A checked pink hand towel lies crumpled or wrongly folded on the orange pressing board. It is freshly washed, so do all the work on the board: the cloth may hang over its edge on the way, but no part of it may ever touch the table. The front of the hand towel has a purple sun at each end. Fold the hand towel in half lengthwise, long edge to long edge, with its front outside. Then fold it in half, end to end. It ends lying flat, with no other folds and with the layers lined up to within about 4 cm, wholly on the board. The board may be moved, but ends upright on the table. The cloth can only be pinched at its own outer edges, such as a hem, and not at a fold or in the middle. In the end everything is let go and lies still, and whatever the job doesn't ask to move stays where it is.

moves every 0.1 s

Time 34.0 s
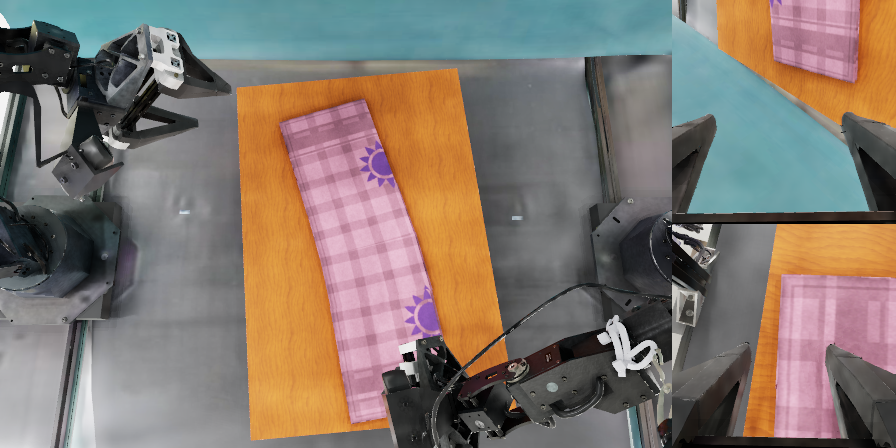C574 R513674236445582485479504598039 L463631323570570515432572484069

R498517500
R498519500
R499520500
R499519500
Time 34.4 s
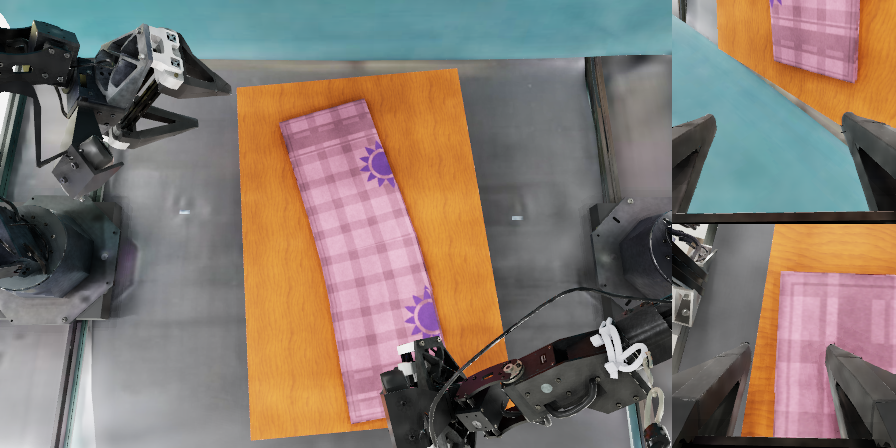C574 R513676236445582485479504598039 L463631323570570515432572484069

R499515500
R499513500
R499512501
R499511500
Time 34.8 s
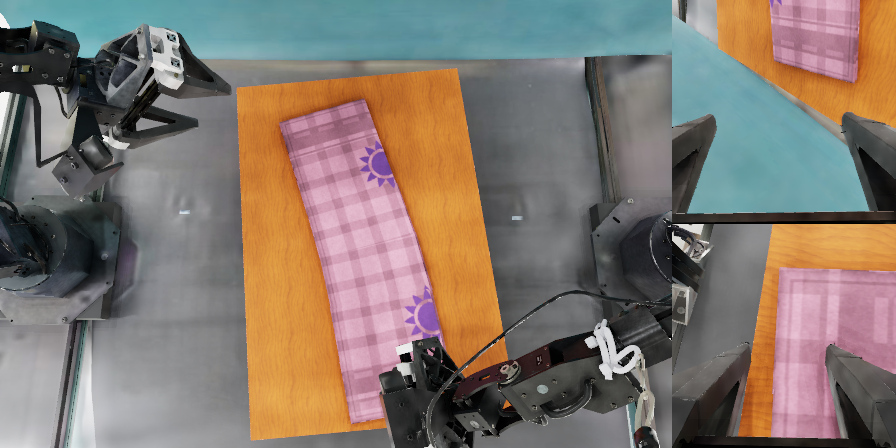C574 R513678236445582485479504598039 L463631323570570515432572484069

R499507500
R499506501
R500505501
R501505502
